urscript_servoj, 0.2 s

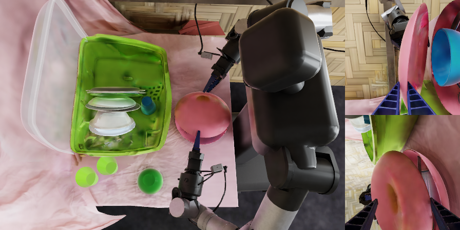R joints 48 -25 -4 -118 -115 54 -110, 161 -160 87, 66 67 -34, -24 -24 -94, 81. L joints -24 47 -51 -77 152 74 -54, 208 27 130, -28 -96 3, 0 -3 -100, 12. Camera 320 284 1261, -1 -28 -96, -100 5 0
servoj([0.8363, -0.4307, -0.0650, -2.0628, -2.0044, 0.9373, -1.9184]) # right
rq_move(56) # right
servoj([-0.4237, 0.8122, -0.8974, -1.3427, 2.6502, 1.2998, -0.9342]) # left
rq_move(225) # left

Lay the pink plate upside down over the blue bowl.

servoj([0.8363, -0.4307, -0.0650, -2.0631, -2.0054, 0.9382, -1.9184]) # right
rq_move(58) # right
servoj([-0.4390, 0.8641, -0.9207, -1.3818, 2.5840, 1.2154, -0.9637]) # left
rq_move(227) # left
